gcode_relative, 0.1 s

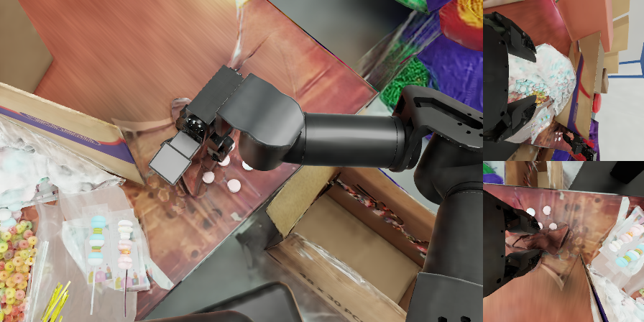R 428 -143 59, 11 5 -99, 83 54 12, 36. L 273 439 269, 75 -33 -58, -40 -92 0, 82. Camera 147 -47 863, 26 -19 -95, -35 -93 9

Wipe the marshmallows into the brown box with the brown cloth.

T1 G91 G1 X-7.0 Y-0.4 Z0.0 A-0.1 B-0.1 C5.7 S33.4
